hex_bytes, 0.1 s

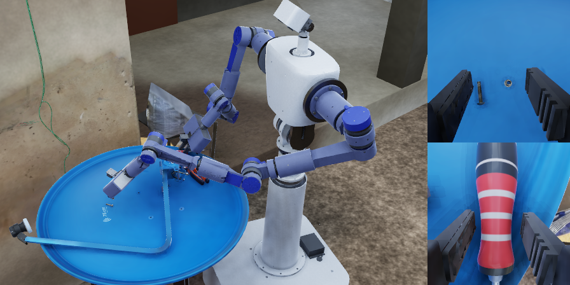R -132 1217 1719, -59 81 -1, -28 -20 94, 31. L -368 1151 1392, -56 75 36, 47 -7 88, 36. Camera 1288, 0 56 83, 100 0 0

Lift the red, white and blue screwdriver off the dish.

80D8048057FA7F67FDFFF80B8017F87FD8057F0518
